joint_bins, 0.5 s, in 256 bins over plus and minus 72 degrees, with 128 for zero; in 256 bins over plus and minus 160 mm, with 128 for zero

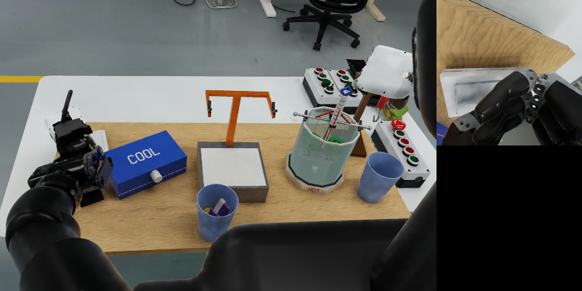R joints 144 -50 -47 120 -93 18 -21, 434 -219 308, 27 -19 -94, 75 65 8, 36, tips -47 124 179, -51 182 196, -54 128 145, -73 134 134, -93 140 125. L joints -56 21 -22 -29 79 10 18, 624 359 47, 50 -38 -78, 82 48 30, 0, tips 35 119 188, 36 156 198, 41 122 149, 63 127 142, 84 130 134. Camera -116 200 742, 70 -16 -70, -12 -99 10

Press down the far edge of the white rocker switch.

128 128 128 128 128 128 128 114 128 128 128 128 128 128 128 128 128 128 128 128 128 128 128 129 158 126 73 125 124 157 0 128 128 128 128 128 128 128 128 128 128 128 128 128 128 128
